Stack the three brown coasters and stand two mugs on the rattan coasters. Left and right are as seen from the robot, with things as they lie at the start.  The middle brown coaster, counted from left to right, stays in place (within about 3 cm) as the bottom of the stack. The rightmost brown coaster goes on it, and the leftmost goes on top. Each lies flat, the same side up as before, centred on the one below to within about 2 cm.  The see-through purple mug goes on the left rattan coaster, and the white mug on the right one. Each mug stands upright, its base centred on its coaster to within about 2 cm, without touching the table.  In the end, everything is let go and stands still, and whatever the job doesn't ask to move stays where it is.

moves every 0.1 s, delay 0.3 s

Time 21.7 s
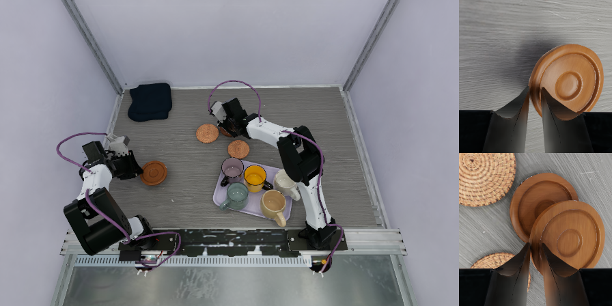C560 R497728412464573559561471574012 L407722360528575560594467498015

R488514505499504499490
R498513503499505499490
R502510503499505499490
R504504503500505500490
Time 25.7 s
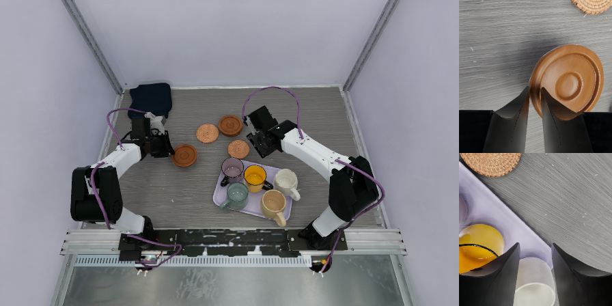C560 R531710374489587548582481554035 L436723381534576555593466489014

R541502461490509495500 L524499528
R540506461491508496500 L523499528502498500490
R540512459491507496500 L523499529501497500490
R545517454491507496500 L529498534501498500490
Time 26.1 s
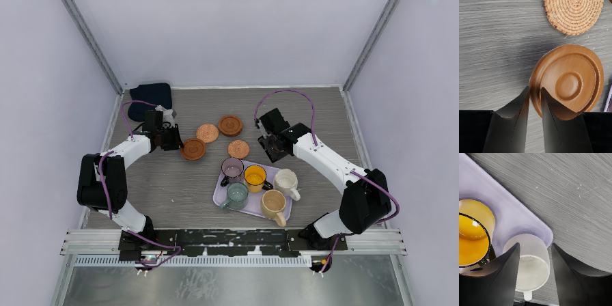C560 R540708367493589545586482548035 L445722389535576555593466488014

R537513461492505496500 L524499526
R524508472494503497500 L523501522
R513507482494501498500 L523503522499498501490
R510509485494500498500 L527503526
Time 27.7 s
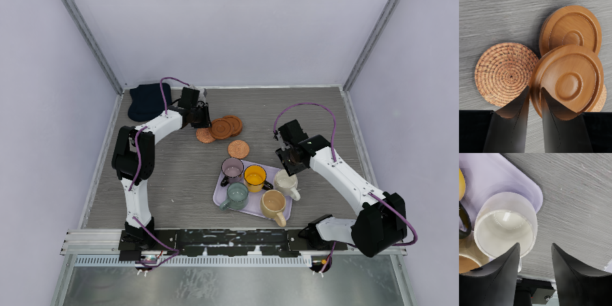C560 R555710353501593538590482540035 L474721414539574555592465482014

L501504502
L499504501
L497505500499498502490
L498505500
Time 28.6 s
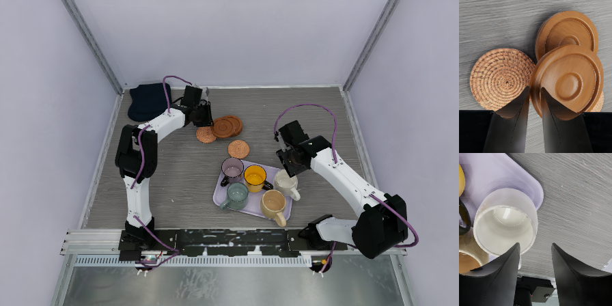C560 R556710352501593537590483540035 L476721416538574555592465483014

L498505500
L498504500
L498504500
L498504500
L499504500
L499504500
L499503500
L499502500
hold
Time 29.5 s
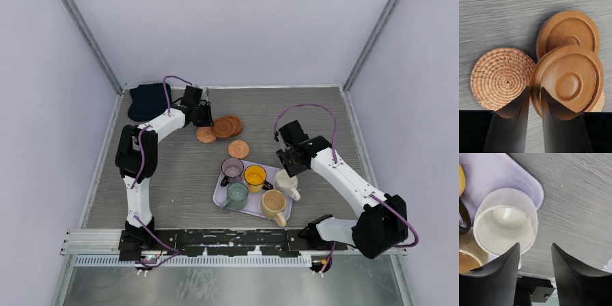C560 R556710352501593537590483540035 L475722416538575555592466483014

hold
L504503506
L509505511
L514506517
L516508518
L516509518
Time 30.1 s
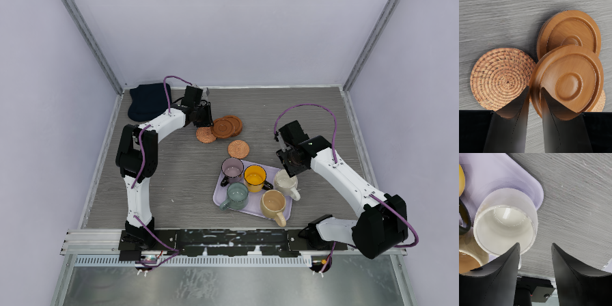C560 R556710352501593537590483540035 L476722417537575555593466483014

L515509518
L511512514
L507515509
L502514503
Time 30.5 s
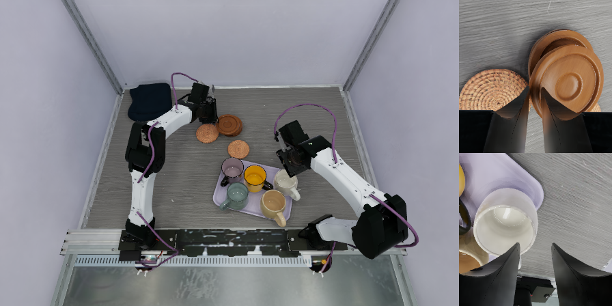C560 R556710352501593537590483540035 L481724423538575555592466483014

L500512501
L500506502
L499506502
L500506502500499500514
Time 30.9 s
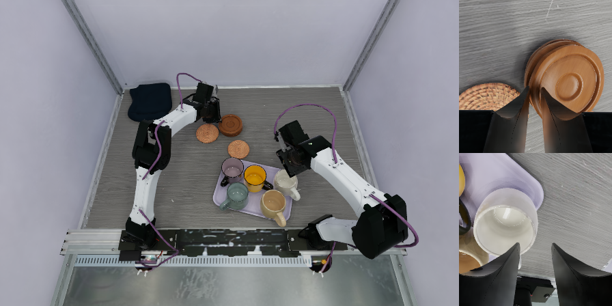C560 R556710352501593537590483540035 L484728426537575554593466483014

L500506502500500500508
L500506502500500500507
L500504502
L499504501
L499504501
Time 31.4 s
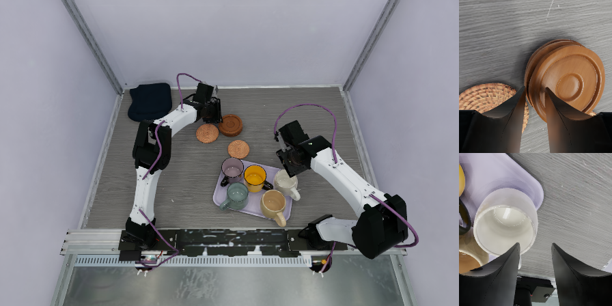C560 R556710352501593537590483540035 L484729426537576554593466484023

L499504501
L499493501
L499481500
L501470484499503504504
L503463466498507508500
L504465451497510511507
L504462445499511511505
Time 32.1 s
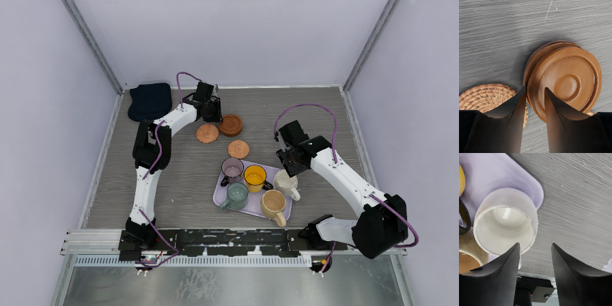C560 R556710352501593537590483540035 L484728426537575554593466484022

L500467447500511511500
L495476448499510512500
L492484450499509513500
L492487450498509513500
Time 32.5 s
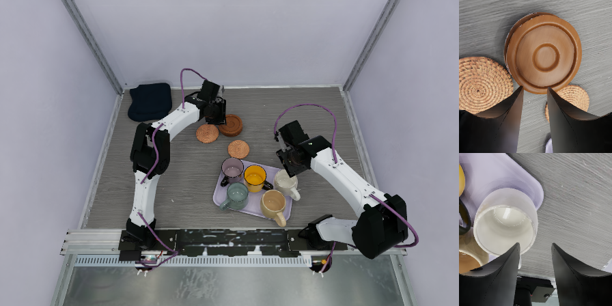C560 R556710352501593537590483540035 L489719415537579549593471477029

L493486448498509513507
L494482449499509512507
L493482450499509512505
L492484449499509512500
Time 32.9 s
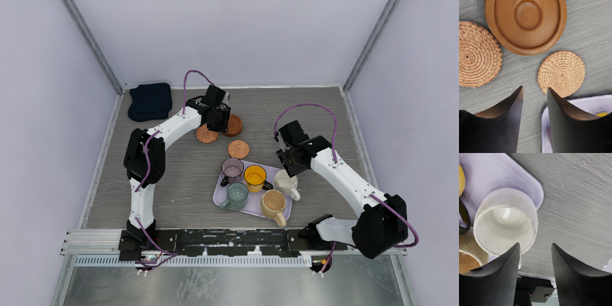C560 R556710352501593537590483540035 L490715403534583545593478471029

L491487449498509513500
L489491451498508513500
L488494462498506511500
L486498468499505509500
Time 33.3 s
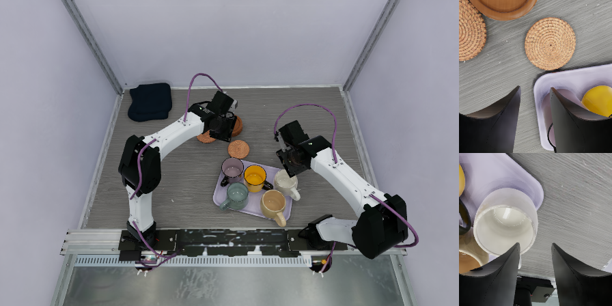C560 R556710352501593537590483540035 L493711389531586541591485462035

L485501473499503508500
L485502474500503507500
L489500476500503506500
L490499479501502504500
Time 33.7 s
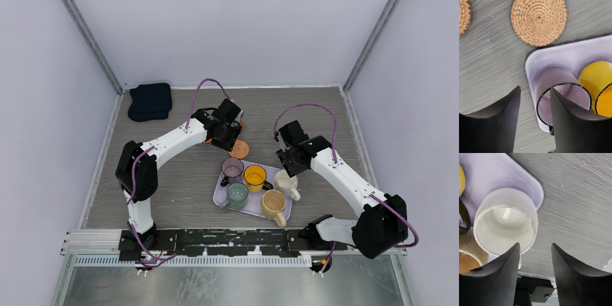C560 R556710352501593537590483540035 L494709377526589537589492456035

L490498483501501504500
L489498485501501504500
L491497487501500503500
L490498486500500503500
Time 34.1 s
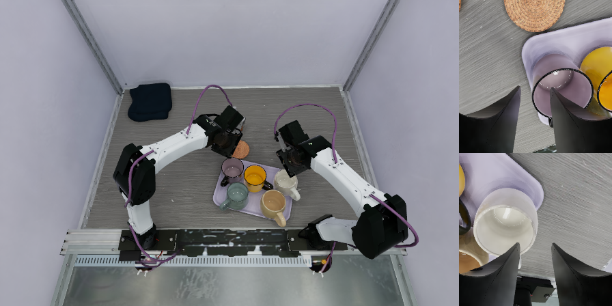C560 R556710352501593537590483540035 L494711371524590535588495452035

L489498486500500503500
L489498488
L488497490
L488497492
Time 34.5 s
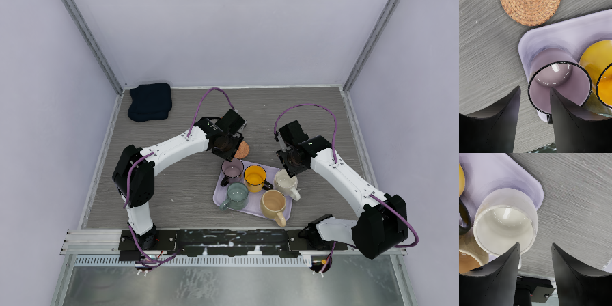C560 R556710352501593537590483540035 L494711368523591535587496451035

L488497494
L488497494
L488497494
L488497494
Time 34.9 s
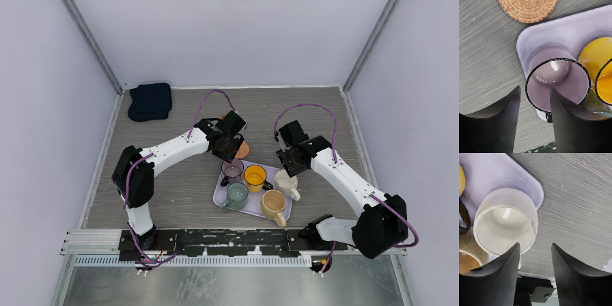C560 R556710352501593537590483540035 L494711367523591535587497451035

L488497494
L490497494
L493497497
L496500499
L498502499
L498503499
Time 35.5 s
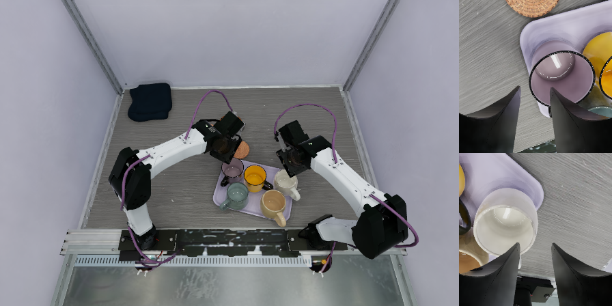C560 R556710352501593537590483540035 L492710366522591535587498451035

L498502499
L498502499
L499502499
L499502500
L499502500
L499502500
L499502500
L499502500
L499502500
L499502500
L499502500
L499502500
R504512501 L498513502
R507523502 L497523504
R506532502 L498533505
R502533506 L503535507
R497524510504499502500 L506529511503500497500
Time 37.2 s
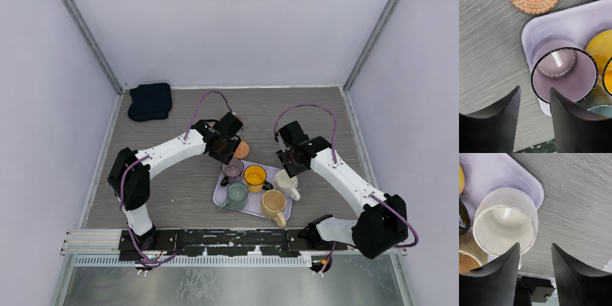C560 R557712351502593536590483541035 L491711365521592534587499451035

R495518512504499503500 L508524512503500497500
R495510511504499502500 L508516512503500497500
R496505510503499502500 L507512511502500498500
R497502508502499501464 L505509510502500499465
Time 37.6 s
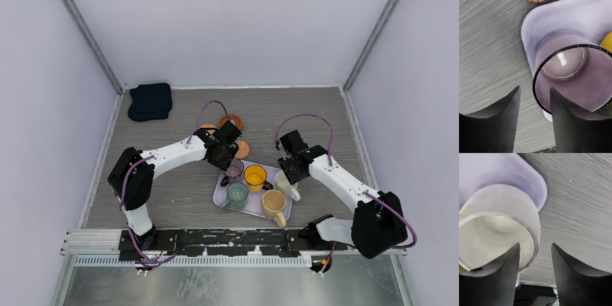C560 R559721349503594534590482540035 L489719363519592533587499451035

R497501507501499501464 L504508509501500499465
R497501505501499501477 L503508508501500500477
R498502503500499501493 L501509505
R498502503500499501493 L501509505
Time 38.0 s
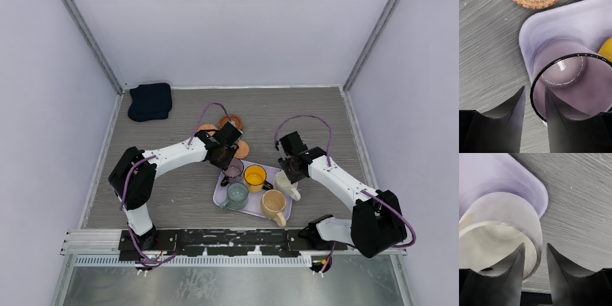C560 R558723350502593536590482540024 L490721364521591535587499451023

R498502503500499501493 L501509505
R498495503 L501502505
R498488503 L501495505
R498473503 L501480506
R498458503 L501465506
R497450506 L502457506
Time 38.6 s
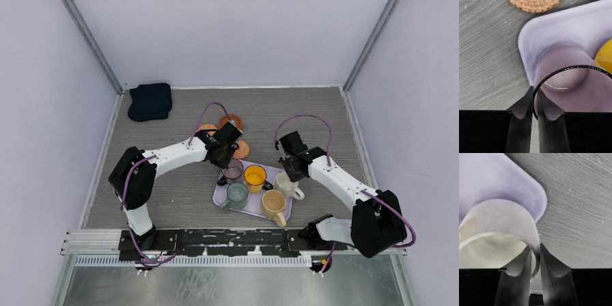C560 R558723351502593537590482540008 L491721365522591536588498452005

R497449507503500502493 L504455507
R498464503 L504466506502501498496
R500477500 L504476505501501497496
R500485500 L504482506502501497496
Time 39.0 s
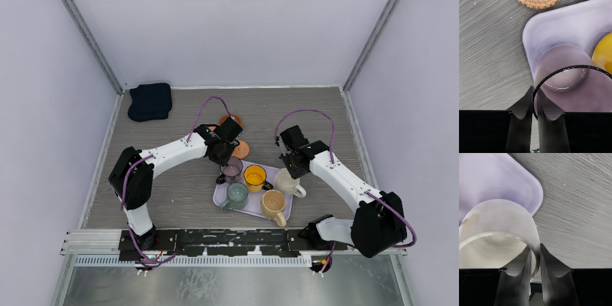C560 R558715351502593536589482541008 L490715365519592534588500452005

R499486503 L505484507503501496496
R497485506504500502493 L508483509504501495496
R497485507504500503493 L509483510504501495496
R496485507505500503493 L509483510504501495496
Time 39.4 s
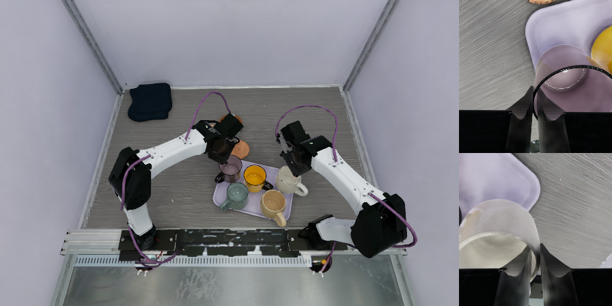C560 R558712350503594533589482541008 L489712364517593532588501452005

R496485508505500503493 L509483510504501495496
R496485508505500503493 L509482511504501494496
R496485508505500503493 L510483511504501494496
R496485508505500503493 L509484510504501494496
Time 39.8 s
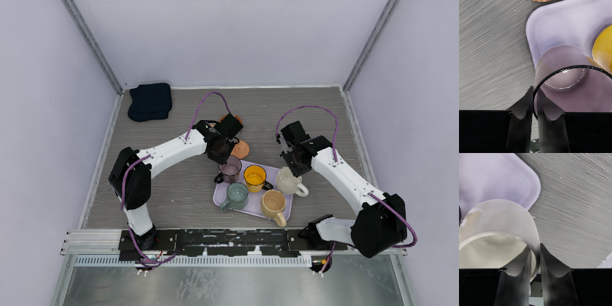C560 R559712350503594533589483541008 L489712364516593532588501452005

R496485508505500503493 L507487508503501495496
R496485508505500503493 L507488508503501495496
R497486508505500502493 L507488508503501495496
R498489506504500502493 L507488508503501496496
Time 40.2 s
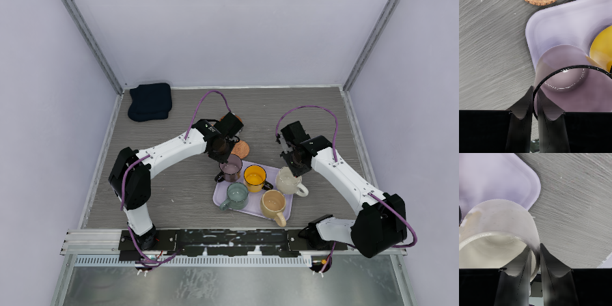C560 R559712350503594533589483542008 L489711365517593533588501452005

R499494503 L507488508503501496496
R500498501 L507488508503501495496
L507488508503501496496
L506489507503501496496
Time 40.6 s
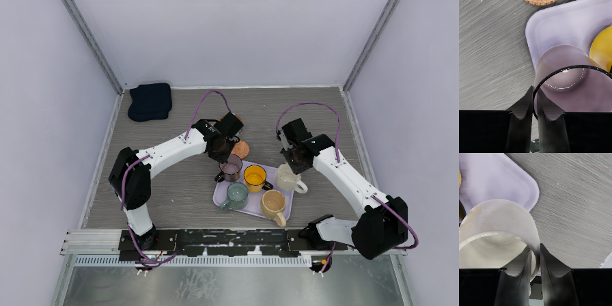C560 R558708352501593537590483541008 L489711365517593533588501452005

L506489508503501496496
L506489507503501496496
L506489507503501496496
L506489507503501496496
L506489508503501496496
L506489508503501496496
L506489507503501496496
L506490507503501496496
L506490506503501496496
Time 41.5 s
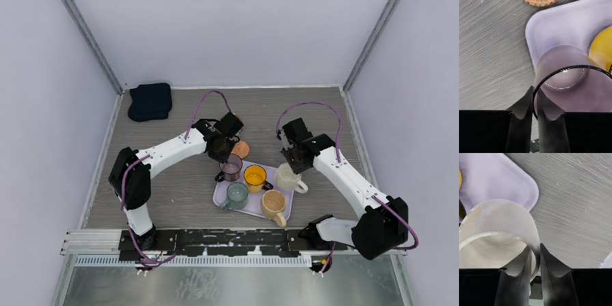C560 R558708352501593537590483541008 L489711365517593533588501452005

L506490506503501496496
R497499511 L500490515503501496496
R494498522 L495490524503501496496
R490497535 L489489535503501496496
R487500543 L486490542502501496496
R486501543 L488493540501502496496
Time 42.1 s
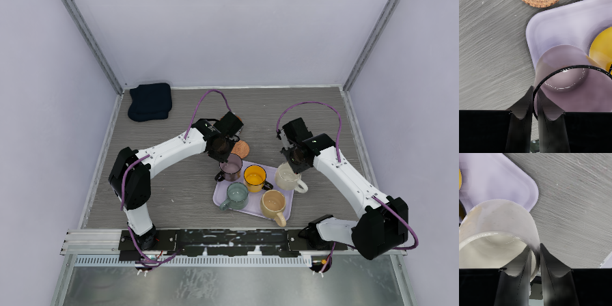C560 R557707353501593537590483541008 L489710366517593533588501452005

R482501543 L489499538499501498496
R479500542501501500493 L488505534497500499496
R478501539 L489506532496499499496
R472503536501502501493 L487505533496497499496
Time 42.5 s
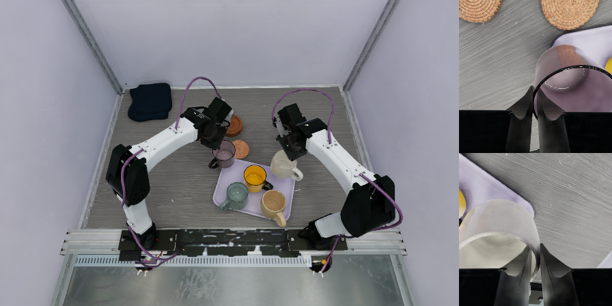C560 R554706365501593536590483540008 L482706378518591538590501456005

R468504532501503500493 L485503535496497499496
R466504528501503500493 L486503533497497499496
R462504524501504500493 L485504533496497499496
R462506520500505499493 L484505532496496499496
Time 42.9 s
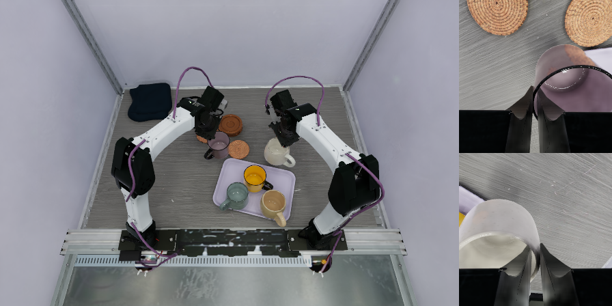C560 R548705377501593537590483540008 L476706389515591538592501460005

R464506516500506498493 L486505531495496499496
R462508515500506498493 L485506532496496498496
R462510513499506498493 L483506532495496499496
R464510512499506498493 L484506529495496499496
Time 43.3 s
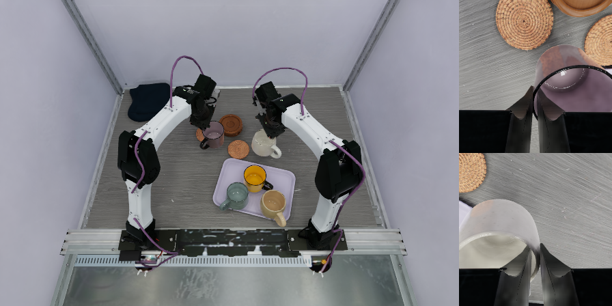C560 R536704387499592539591484540008 L470705400512592538594502467005

R466515511499506497493 L486512526495497499496
R471520508499506497493 L488518520495499499496
R476522506499505497493 L491521514495500499496
R481521504500505497493 L494520512495501498496
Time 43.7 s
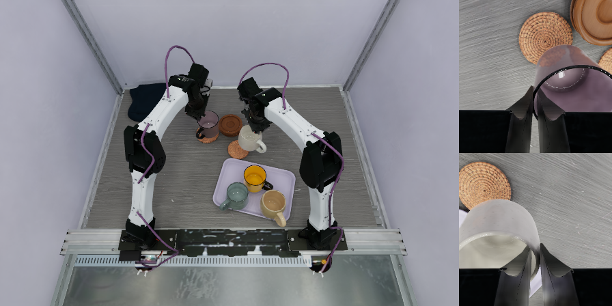C560 R523705393498592540591485538008 L464705412509592538597502474005

R487515503500504497493 L498515509497501498496
R492514502501504497493 L501514506498502497496
R494513502501503497493 L503514503498502497496
R495515501501503497493 L505516502499502497496
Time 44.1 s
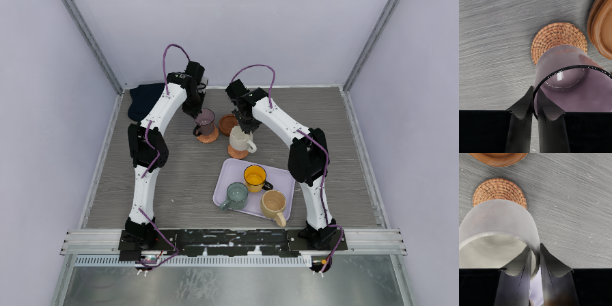C560 R516710395499592539592485537008 L460708416506593536597502477005

R495517501501503497493 L505518503499502497496
R494519502501502498493 L504519503499502497496
R494519502502502498493 L505514505500502496496
R494520501501502498493 L506513506501502496496
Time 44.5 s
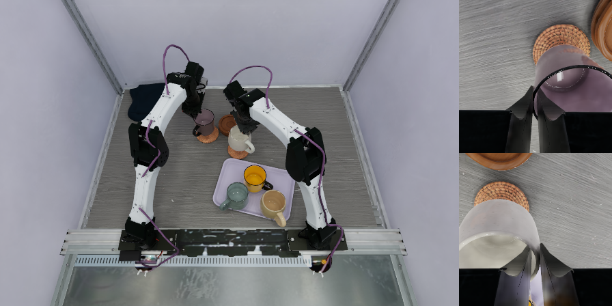C560 R515712396500592538592485535008 L459711417506594535597502477005

R496520499500502497493 L505511506501502496496
R497520497500502497493 L505509505501502496496
R498519496499502497493 L505506505501502496496
R498517496500502497493 L504504505501502496496
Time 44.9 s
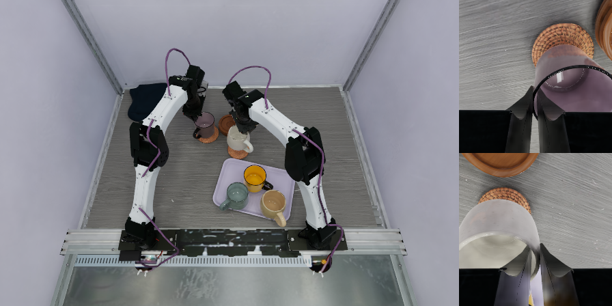C560 R513713397499592540592485535008 L459715417506594533597502477005

R499515496500502497493 L504503504501502497496
R499515496500502497493 L504504503501502497496
R499515496499502497493 L504504503501502497496
R499514496499502497493 L504504503501502497496
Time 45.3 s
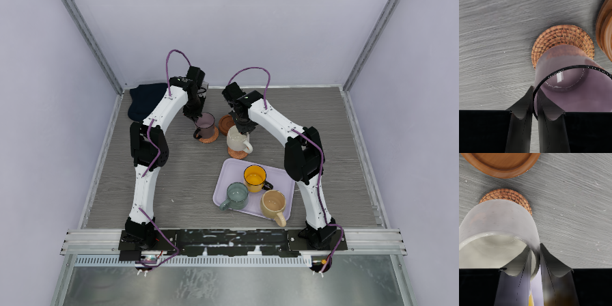C560 R513714397500592540592485535008 L460716417506594534597502477005

R499514496500502497493 L504502504501502497496
R499514496500502497493 L504500504501502497496
R499514496500502497493 L504500504501501497496
R499514496499502497493 L503500503501501497496
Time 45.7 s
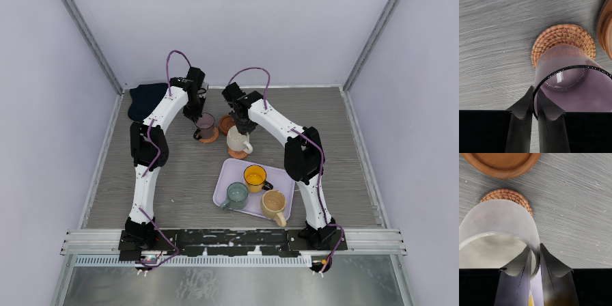C560 R513715397500592540592485535008 L460716417506594533597502477005

R499514496499502496493 L503500503501501497496
R499512496499502497493 L503500503501501497496
R500511497499502497493 L503501502500501497496
R501509497500502497493 L503501502500501497496
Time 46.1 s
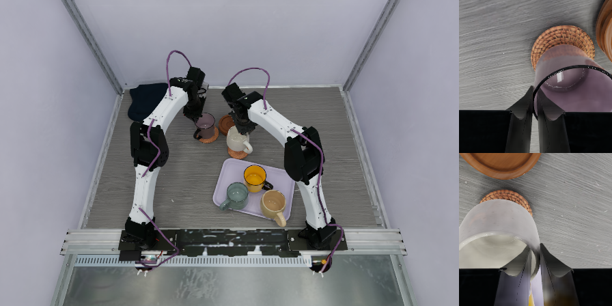C560 R513715397500592540593485535008 L460716417506594534597502477005

R501508497500502497493 L502501502
R501509497500501497493 L502501502
R501509497 L502500502
R501509497 L502500502
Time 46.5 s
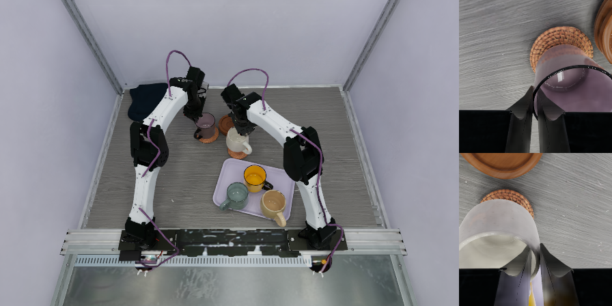C560 R512716397500592540593485535008 L460716417507594534597501477005

R501508497 L502500502
R501508497 L502500502
R500508497 L502500502
R501508498 L502500502
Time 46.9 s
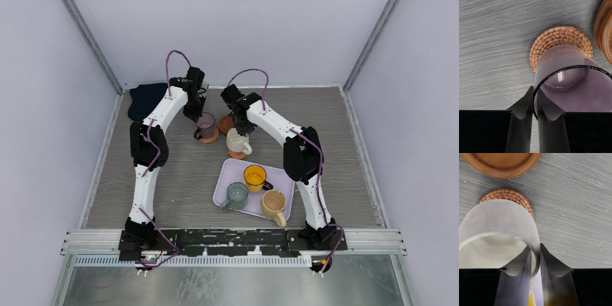C560 R513716397501592540593484534008 L460716417508594534597501476005

R500507498 L501500502
R500507498 L501500502
R500507498 L501500502
R500507498 L501500502
R500507498 L501500502
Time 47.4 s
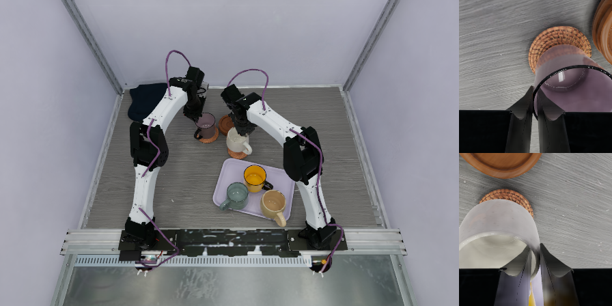C560 R513716397501592540593484534008 L460716417509594533597500476005

R500507498
R501507498
R502506499
R502503500
hold
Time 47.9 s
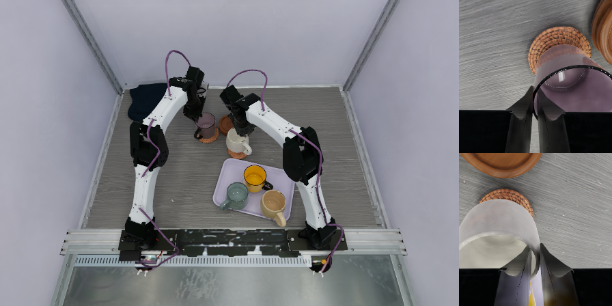C560 R512717397502591540592483534008 L460716417509594533597499476005

hold
hold
hold
hold
L500502500
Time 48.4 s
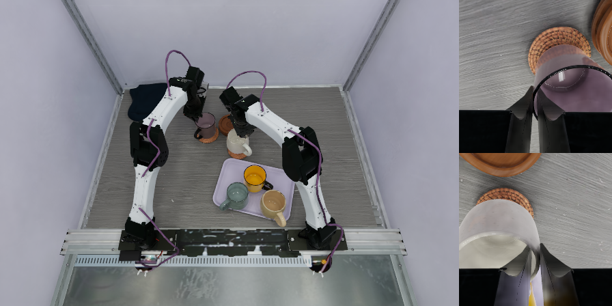C560 R513718396503592540592482534008 L460716417509594534597499476005

L500502500
L500502500
R501504501 L500505501
R502508502 L499509501
R502512503 L499513502
R502515503 L499517501
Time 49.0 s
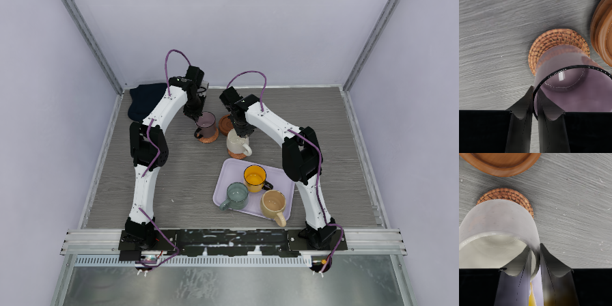C560 R513718396503592540592482534008 L461716418509593534597499476005

R502514503 L498519500
R501513503 L497521497
R501510502 L497520495497500501496
R500507503 L497519495497500501496
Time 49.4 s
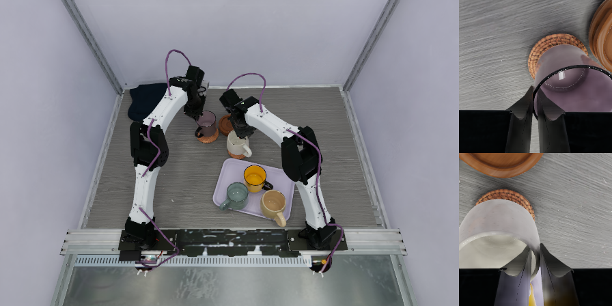C560 R513721396503592540592482534008 L461716419510593536597499476005

R500505502 L497516495
R500506502 L497514496
R500506502500500501529 L497512496498500501532
R501506502500500501529 L497511495497500501532
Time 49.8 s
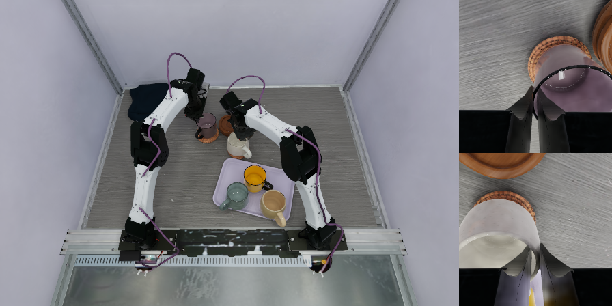C560 R513723396503592539592482534008 L461719419510593536597499476005

R501506502500500501526 L497510494497500501527
R502506499 L495511492496500502500
R504506497 L495511492496500502500
R504506496 L494511491496500503500
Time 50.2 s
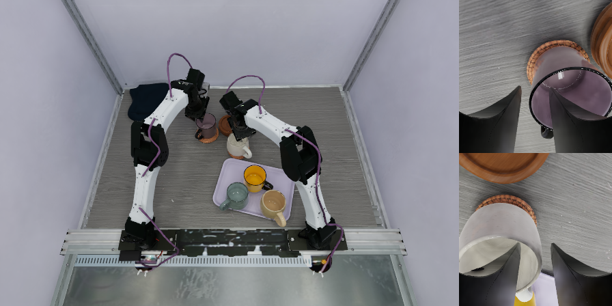C560 R512723397502591541593483534035 L462720420511592537597498475035

R505506496497500499500 L494511491496499503500
R505495495497500498500 L494500491496499503500
R505484495497500498500 L494490490495499503500
R505466495499500499500 L493472489497499502500
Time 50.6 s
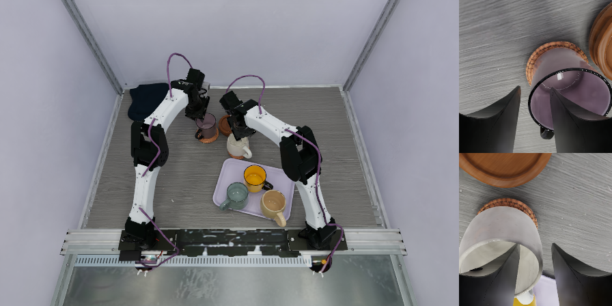C560 R511723398502591542593483534036 L462720421512592538597498475035

R505450495501500500500 L493460487499499502500
R509443486505500501540 L489461474499499502540
R514439476507500502540 L486458463501499502540
R519442466510500503540 L484456454505499501540
R518447460512500504516 L484456453509499500517
